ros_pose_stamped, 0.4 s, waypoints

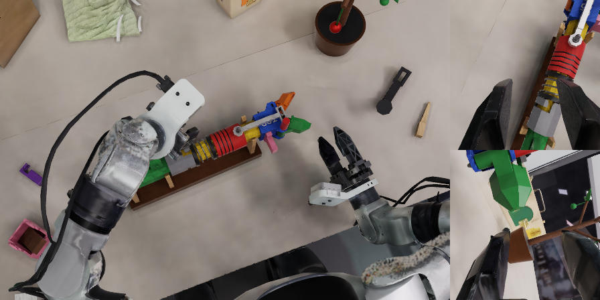R 272 -205 97, 99 13 9, -4 -32 95, 43. L 349 30 185, 32 -51 -80, -90 -44 -8, 36. Camera 66 65 940, 28 -10 -96, -33 -94 0
right_pose: {position: {x: 0.2722, y: -0.2053, z: 0.0966}, orientation: {x: 0.518, y: 0.432, z: 0.624, w: 0.394}}
right_gripper: {position: 0.0426}
left_pose: {position: {x: 0.3491, y: 0.0304, z: 0.1850}, orientation: {x: 0.797, y: -0.513, z: 0.289, w: 0.134}}
left_gripper: {position: 0.0355}

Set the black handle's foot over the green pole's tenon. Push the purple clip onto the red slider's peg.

right_pose: {position: {x: 0.2735, y: -0.2380, z: 0.0860}, orientation: {x: 0.631, y: 0.218, z: 0.634, w: 0.390}}
right_gripper: {position: 0.0417}
left_pose: {position: {x: 0.3551, y: 0.1108, z: 0.1665}, orientation: {x: 0.886, y: -0.309, z: 0.338, w: 0.068}}
left_gripper: {position: 0.0352}
